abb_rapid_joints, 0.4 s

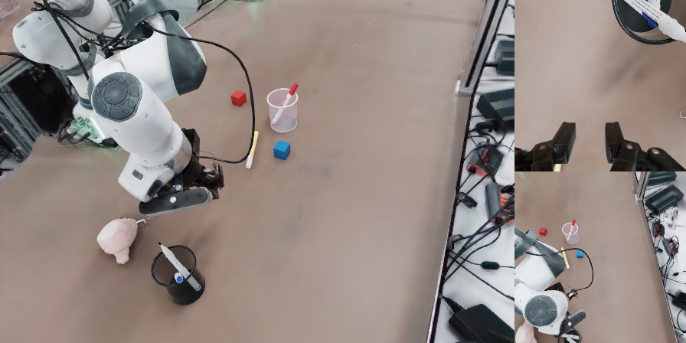R joints -12 18 -19 -116 21 120 16, 493 -223 126, -6 28 -96, -85 -52 -10, 32. Camera 883 -596 744, -37 57 -74, 90 43 -12
MoveAbsJ [-12.0,18.0,-18.7,-115.9,20.7,120.2,15.7], vmax, fine, tool0;
g_MoveTo 32.5;

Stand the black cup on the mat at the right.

MoveAbsJ [-15.7,17.1,-22.7,-108.7,10.6,120.1,4.3], vmax, fine, tool0;
g_MoveTo 31.9;
